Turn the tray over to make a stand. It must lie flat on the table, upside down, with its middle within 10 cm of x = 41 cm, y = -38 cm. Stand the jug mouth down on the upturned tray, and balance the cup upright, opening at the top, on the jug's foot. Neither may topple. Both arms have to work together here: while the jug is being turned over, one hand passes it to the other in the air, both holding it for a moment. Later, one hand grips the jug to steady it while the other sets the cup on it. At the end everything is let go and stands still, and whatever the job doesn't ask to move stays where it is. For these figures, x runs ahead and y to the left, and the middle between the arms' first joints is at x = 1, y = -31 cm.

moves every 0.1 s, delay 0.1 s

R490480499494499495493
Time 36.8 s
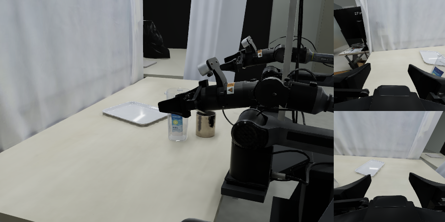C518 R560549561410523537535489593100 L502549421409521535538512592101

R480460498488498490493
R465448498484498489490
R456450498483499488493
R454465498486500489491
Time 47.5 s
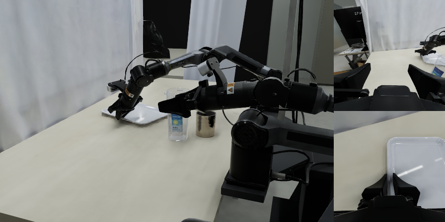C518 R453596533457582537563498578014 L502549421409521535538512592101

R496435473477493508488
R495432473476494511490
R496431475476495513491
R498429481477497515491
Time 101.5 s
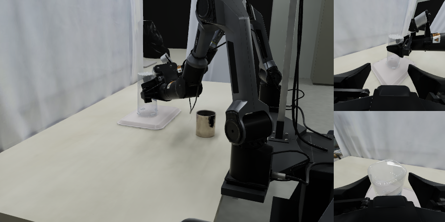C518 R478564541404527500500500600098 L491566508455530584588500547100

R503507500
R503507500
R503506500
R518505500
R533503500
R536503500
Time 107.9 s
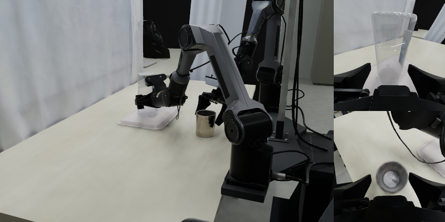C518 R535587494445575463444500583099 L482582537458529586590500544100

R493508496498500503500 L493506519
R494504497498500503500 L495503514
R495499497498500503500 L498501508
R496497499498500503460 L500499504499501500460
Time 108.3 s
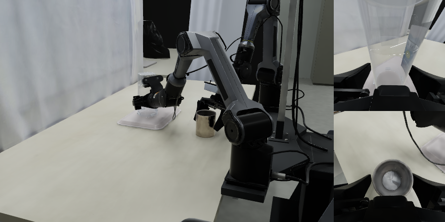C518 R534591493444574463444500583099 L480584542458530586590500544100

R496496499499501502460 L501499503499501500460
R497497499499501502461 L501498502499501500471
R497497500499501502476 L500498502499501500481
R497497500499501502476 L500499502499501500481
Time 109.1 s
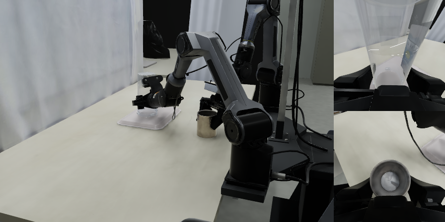C518 R535590493444574463444500583070 L480584543458530586590500544075

R495451506496501503490 L501498502
R493449507495502504490 L501498502
R490449510496504505490 L501499502
R488449513496505505490 L501499502
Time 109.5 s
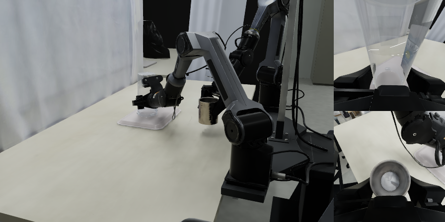C518 R535578496444574462445501583070 L480584543458530586590500544075

R487448515497506506490 L501499502
R484449517497508506490 L501498502
R482450519498510506490 L501499502
R481451520498511506490 L501499502
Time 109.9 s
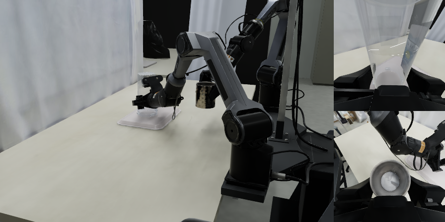C518 R533565501440572465451501587070 L480584543458530586590500544075

R478452523498511506490 L501499502
R476453524498511506490 L501499502
R476454524498511506490 L501499502
R475456524497511505490 L501499502
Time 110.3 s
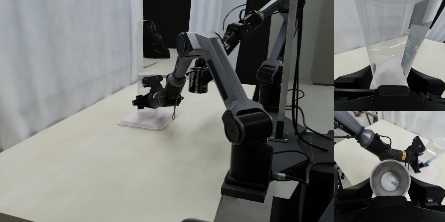C518 R526553508434570473461499592070 L480584543458530586590500544075

R473458526497511505490 L501499501
R472459526497511505490
R471464526498510504490
R469469527499510503490
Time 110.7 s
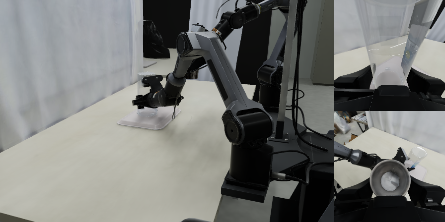C518 R518543517430569481473499596070 L480584543458531586590500544075

R468472528499510503490
R466474527499510503490
R464476527499510503490
R463478527499509502490
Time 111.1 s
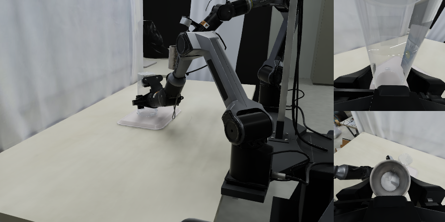C518 R508537526428569490485499599070 L480584543458531586590500544075

R461482526499508502490
R460485525499507501490
R462486522499506501490
R473487516499505502490
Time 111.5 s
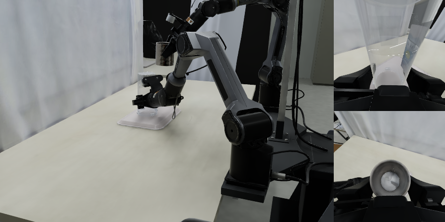C518 R496535534429571496494499600070 L480584543458531586590500544075

R477489511499503502490
R478490509499503502490
R478490509499503502490
R480490508499502503490
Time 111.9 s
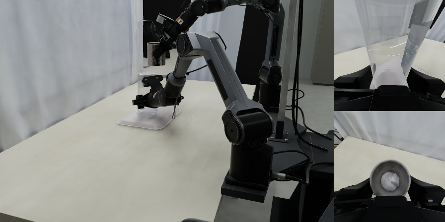C518 R489536538431572499497499600070 L480584543458531586590500544075

R483489507499502503490
R486488506499502503490
R488487506499501503490
R488487506499501504490
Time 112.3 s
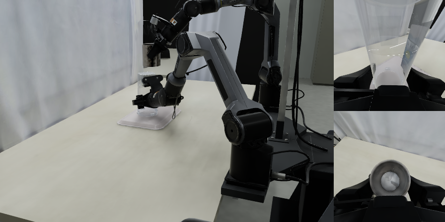C518 R484537539432573500499499600070 L480584543458531586590500544075

R488488506499501504490
R488488505499501504490
R491487504499501504490
R494487503499501504490
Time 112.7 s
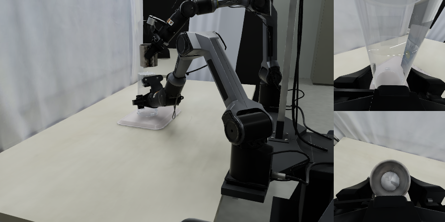C518 R482537541432574501500499600070 L480584543458531586590500544075

R496486502499501504490
R496486502499501504490
R496486502499500504490
R496486502499500504490
R496486502499501504490
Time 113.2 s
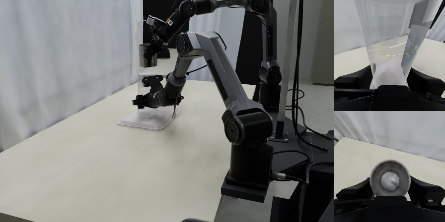C518 R481537541433574501500499600070 L480584543458531586590500544075

R496486502499501504490
R496486502499501504490
R496486502499500504490
R496487502499500504490
R496487502499501504490
R496486502499501504490
R496486502499501504490
R496486502499500504490
R496486502499500505490
R496487502499501505490
R496487502499501505490
R496486502499501505490
R496486502499500505490
R496486502499500505490
R496487502499501504490
R496487502499501505490
R496486502499501505490
R496486502499500505490
R496490502499500505490
R496493502499500505490
R496493502499501505490
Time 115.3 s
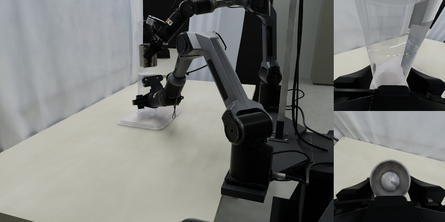C518 R481538541433574501500499600070 L480584543458531586590500544075

R495494502499501505490
R495494502499501506490
R495494502499500506490
R494495502499500506490
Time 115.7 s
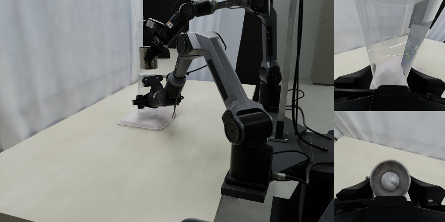C518 R482540541433574501500499600070 L480584543458531586590500544075

R494494502499500506490
R494494502499500506490
R494495502499501505490
R494496502499501505490
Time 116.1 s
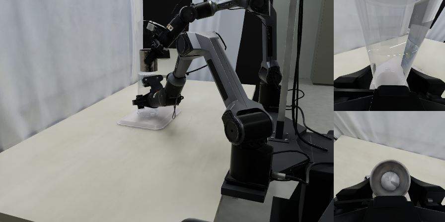C518 R482542541433574500500499600070 L480584543458531586590500544075

R495495502499501505490
R495496502499500505490
R494496502499500506490
R494495502499501506490
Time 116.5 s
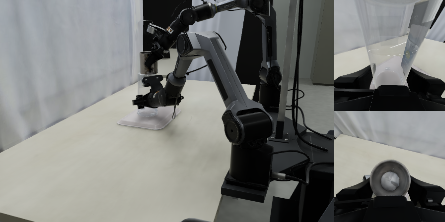C518 R482545541433574500500499600070 L480584543458531586590500544075

R494497503499501505490
R500500500500500500490
R500500500
hold
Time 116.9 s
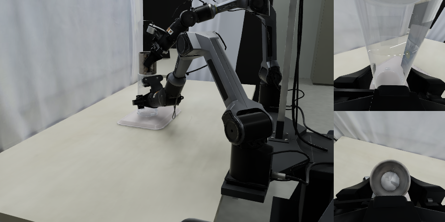C518 R481545541431572500500499600070 L480584543458531586590500544075

hold
R500500502500500500531
R500500502500500500531
R500499501500501500523
R500498501
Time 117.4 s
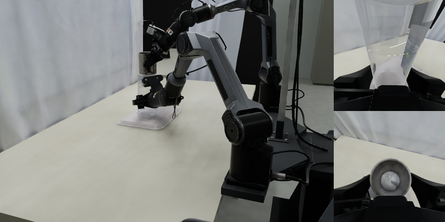C518 R481545541432573500500499600097 L480584543458531586590500544075

R499497501
R499496501
R499496501
R513490501
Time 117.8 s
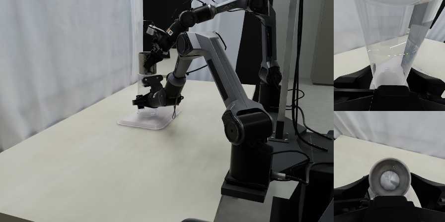C518 R481546541432573501500499600099 L480584543458531586590500544075

R526484501
R524484501
R527479501500500503500 L500500500500500500526
R532477501500500503500 L500500500500500500526
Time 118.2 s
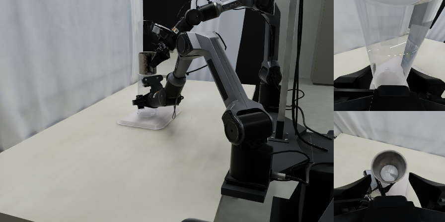C518 R488544541433574501500499600099 L480584543458531586590500544078

R525481500 L500500500500500500518
R527480500
R532479500
R526482500
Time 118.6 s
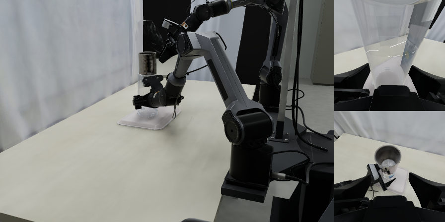C518 R497540541432574501500499600099 L480584543459531586590500543100

R514486500 L506495487
R504491500 L512491474
R502493500 L512491474
R502493500 L512489473
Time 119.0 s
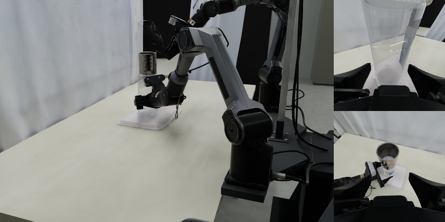C518 R501537541432574501501499600099 L482583538459532585590500543100

R502493500 L512489473
R501492500 L512489473
R501492500500499503500 L507492483
R501492500500499503500 L505493486
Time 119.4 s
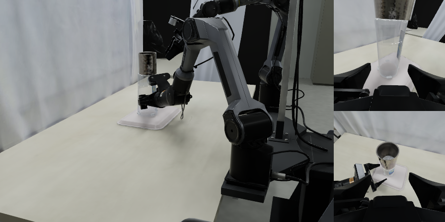C518 R502538541433574501500499600099 L487579530459532585590500543100

R501492500500500503500 L505494487
R501491500499500503500 L505494486
R501491500499500503500 L504495488
R500491500499500503500 L503496490
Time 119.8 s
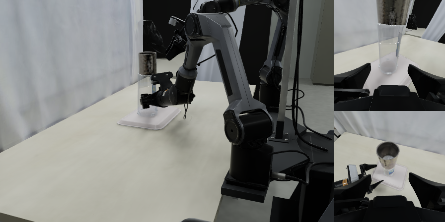C518 R502538541433574501500499600099 L489577525459531586590500543100

R500491499499500503500 L503496491
R501491499499500503500 L502497491
R501491500499500503500 L502497492
R500491500499500503500 L502497492
